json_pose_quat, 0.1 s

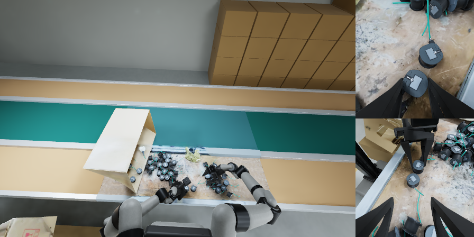R 382 -178 104, -31 72 -62, 92 40 1, 55. L 346 -54 25, 40 -58 -71, -83 -56 -1, 35. Camera -71 9 1165, 68 1 -74, 4 -100 2
{"right": {"position": [0.382, -0.178, 0.104], "rotation": [0.362, -0.492, -0.754, -0.241], "gripper": 0.055}, "left": {"position": [0.346, -0.054, 0.025], "rotation": [0.176, 0.816, -0.435, 0.338], "gripper": 0.035}}

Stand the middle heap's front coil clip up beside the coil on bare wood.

{"right": {"position": [0.382, -0.179, 0.103], "rotation": [0.362, -0.492, -0.753, -0.246], "gripper": 0.056}, "left": {"position": [0.347, -0.054, 0.025], "rotation": [0.178, 0.816, -0.435, 0.337], "gripper": 0.052}}
